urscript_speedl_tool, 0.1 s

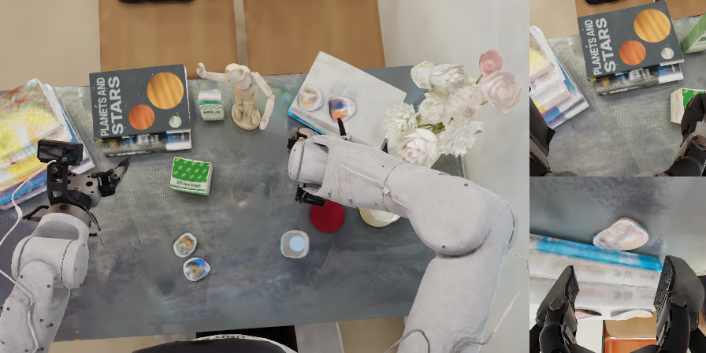R 115 1125 250, 4 93 36, -99 -1 15, 75. L -328 949 182, 5 56 83, 100 3 -8, 120. Camera 1183, 1 99 15, 100 -1 0

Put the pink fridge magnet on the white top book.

speedl(in_tool([0.007, 0.007, 0.028, 0.01, 0.05, -0.09]), a=5) # right
rq_move(94) # right
speedl(in_tool([0.000, 0.000, 0.000, 0.00, 0.00, 0.00]), a=5) # left
rq_move(0) # left
